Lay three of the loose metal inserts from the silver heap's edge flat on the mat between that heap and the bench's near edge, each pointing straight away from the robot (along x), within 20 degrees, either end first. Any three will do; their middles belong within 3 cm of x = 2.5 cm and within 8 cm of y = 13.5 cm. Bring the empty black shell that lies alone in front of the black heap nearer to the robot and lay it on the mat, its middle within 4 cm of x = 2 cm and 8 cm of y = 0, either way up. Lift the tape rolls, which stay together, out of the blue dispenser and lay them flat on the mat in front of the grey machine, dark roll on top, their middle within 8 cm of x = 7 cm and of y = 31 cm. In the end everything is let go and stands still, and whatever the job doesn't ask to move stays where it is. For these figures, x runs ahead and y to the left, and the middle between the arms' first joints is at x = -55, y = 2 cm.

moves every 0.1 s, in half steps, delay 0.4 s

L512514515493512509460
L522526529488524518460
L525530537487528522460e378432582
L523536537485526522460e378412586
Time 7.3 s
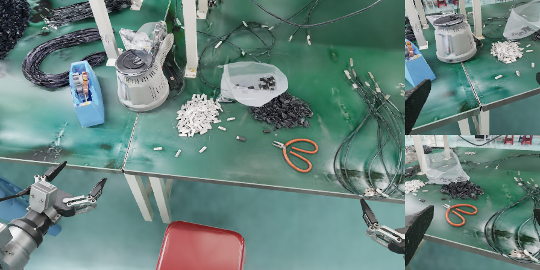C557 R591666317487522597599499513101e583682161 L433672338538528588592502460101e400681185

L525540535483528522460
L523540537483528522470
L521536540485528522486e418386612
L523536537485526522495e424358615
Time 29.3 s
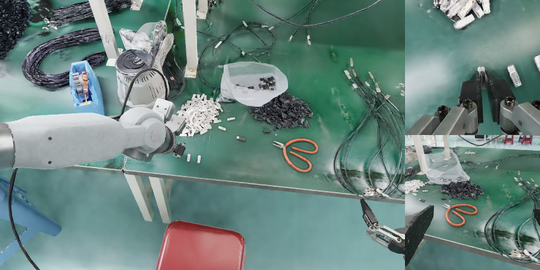C557 R591666317487522597599499513101e583682161 L480715370516593534590500457007e404594299

hold
hold
hold
L500484498500488500495
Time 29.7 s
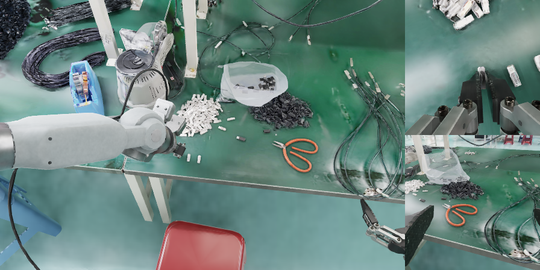C557 R591666317487522597599499513101e583682161 L480715370516592534590500457007e404593299

L499466496500476500495
L511468494502480500495
L515478494502486498495
L513494490502488498495
L510496497502488500495
L510504497500490500495
L510510499502490498495e497526508
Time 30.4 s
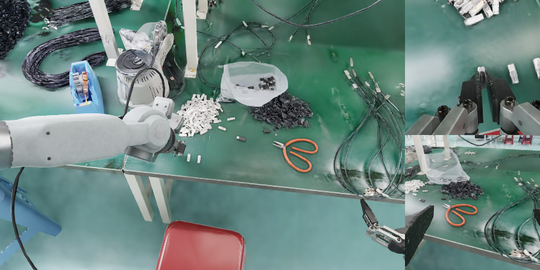C557 R591666317487522597599499513101e583682161 L479712368511593535595501470007e405592298

L506512501502488498495e493534509
L508514499500488498495
L508510501500488498495
L508504503502494500495
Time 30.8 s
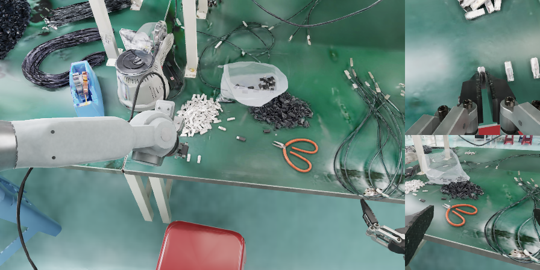C557 R591666317487522597599499513101e583682161 L479712367507593537598501478007e406592299

L506498503e492520503
L506498503e490520501
L508498501
L506498501
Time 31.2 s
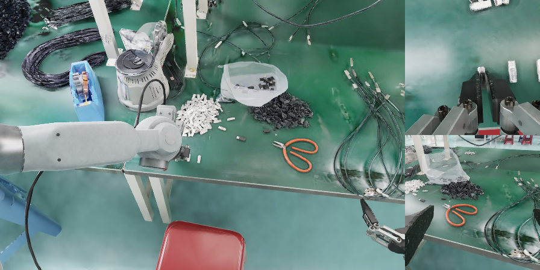C557 R591666317487522597599499513101e583682161 L479715366505593537599501486007e406597301

L504498503
L502498504
L502498502
hold
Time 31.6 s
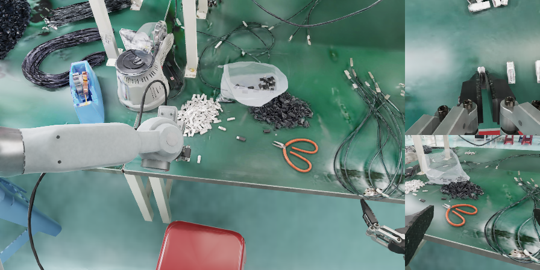C557 R591666317487522597599499513101e583682161 L480715366504593537599501486007e405599301

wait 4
L500498500500500500532
L500496500500500500532
L492472503500498500525
L485450508502496500508e469504482
L453436526508490499500e444512469
L427440532510488499500
L423454530508490499500
